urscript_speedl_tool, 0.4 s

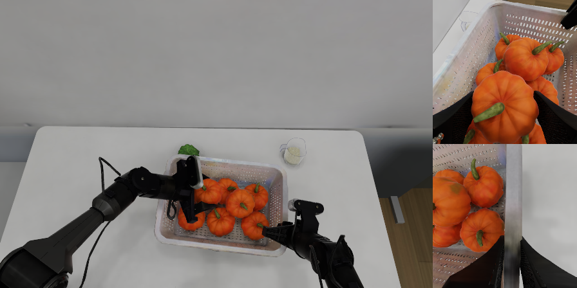R 184 824 226, -21 84 50, 95 29 -10, 14. L -9 808 314, 73 67 16, 22 -1 -98, 72. Camera 1002, 1 87 50, 100 -2 0

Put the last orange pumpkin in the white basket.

speedl(in_tool([0.000, 0.000, 0.000, 0.00, 0.00, 0.00]), a=5) # right
rq_move(255) # right
speedl(in_tool([-0.012, 0.002, 0.013, -0.01, 0.00, -0.01]), a=5) # left
rq_move(176) # left
